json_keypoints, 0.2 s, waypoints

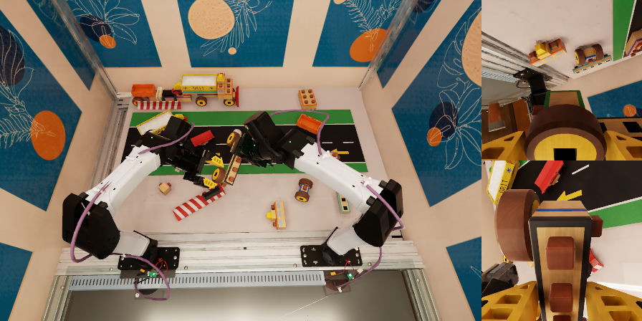R 276 -7 225, 40 50 -77, -16 -79 -59, 31. L 214 71 198, -11 -78 -62, 90 -34 27, 51. Camera -166 -1 943, 50 -1 -87, -1 -100 0
{"right": {"points": [228.1, -67.0, 317.3, 280.0, 12.9, 240.0, 271.8, -27.0, 209.8]}, "left": {"points": [227.5, 164.4, 272.1, 246.1, 58.8, 207.5, 182.0, 83.1, 188.5]}}

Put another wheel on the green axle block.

{"right": {"points": [230.7, -60.9, 333.8, 285.3, 15.1, 257.9, 282.7, 0.7, 244.3]}, "left": {"points": [238.1, 158.9, 261.6, 233.0, 59.4, 192.9, 205.9, 70.8, 185.2]}}
